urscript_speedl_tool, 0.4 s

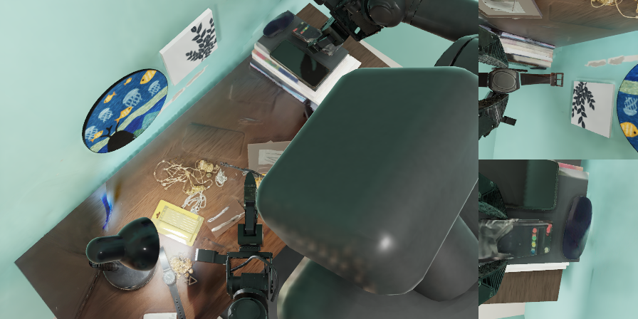R 224 896 632, -23 90 38, 62 -17 76, 55. L 30 855 208, 2 4 100, -11 -99 5, 36. Camera 1018, 0 96 28, 100 0 0

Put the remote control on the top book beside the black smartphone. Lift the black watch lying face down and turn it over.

speedl(in_tool([-0.014, 0.017, 0.018, 0.00, -0.01, 0.00]), a=5) # right
rq_move(216) # right
speedl(in_tool([-0.009, 0.014, 0.029, -0.17, 0.03, -0.13]), a=5) # left
rq_move(255) # left
